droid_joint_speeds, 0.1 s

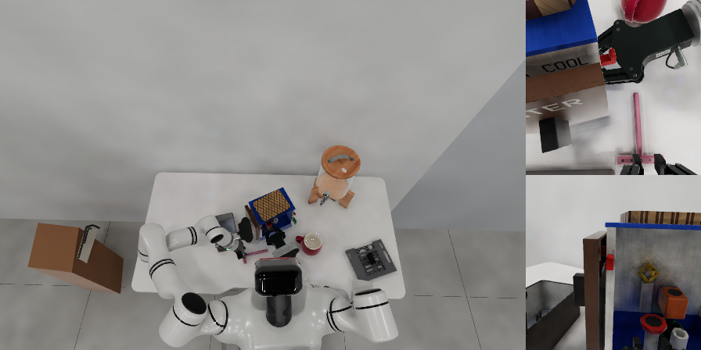R joints 13 123 -159 -54 87 -42 -48, 395 -2 62, 86 39 -34, 42 -91 1, 25. L joints -54 -81 157 89 -76 -46 18, 300 115 66, 5 -27 -96, -98 -19 0, 20. Camera -93 44 1396, 50 -1 -87, -3 -100 0

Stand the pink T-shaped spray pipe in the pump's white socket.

[-0.26, -0.41, -0.28, -0.53, -0.19, -0.09, 0.00, 0.59, 0.10, -0.04, -0.14, 0.00, 0.06, -0.10, 0.06, 0.69]
